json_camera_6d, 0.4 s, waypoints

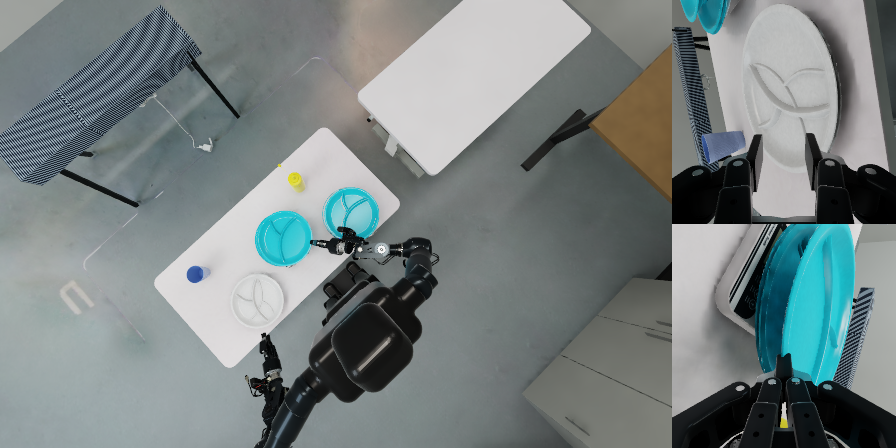R -110 86 1353, -82 -9 57, -55 -16 -82, 2. L -316 508 1300, -35 -68 64, 25 59 77, 35. Camera 1461, 0 -9 -100
{"right": {"position": [-0.110, 0.086, 1.353], "rotation": [-0.169, 0.982, -0.080, -0.550, -0.162, -0.819], "gripper": 0.002}, "left": {"position": [-0.316, 0.508, 1.300], "rotation": [0.903, -0.428, 0.034, 0.252, 0.592, 0.766], "gripper": 0.035}}

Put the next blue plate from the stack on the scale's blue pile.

{"right": {"position": [-0.130, 0.090, 1.376], "rotation": [-0.154, 0.984, -0.084, -0.577, -0.159, -0.801], "gripper": 0.000}, "left": {"position": [-0.316, 0.508, 1.300], "rotation": [0.903, -0.429, 0.033, 0.253, 0.593, 0.765], "gripper": 0.036}}
